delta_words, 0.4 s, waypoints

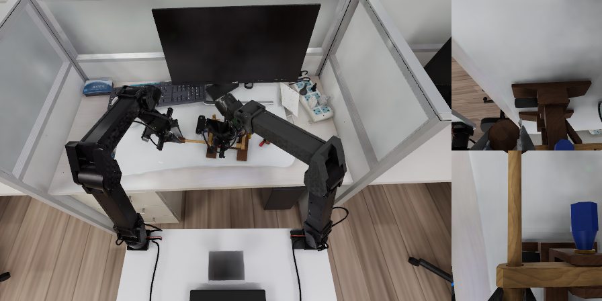R -49 728 449, -50 86 11, 12 -5 99, 16. L -177 728 464, 49 87 -6, 11 0 99, 20. Camera 833, -1 87 50, 100 1 0

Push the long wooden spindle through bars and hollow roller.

R right 0 tipaway 0 close 15 L right 23 near 2 tipaway 0 close 13
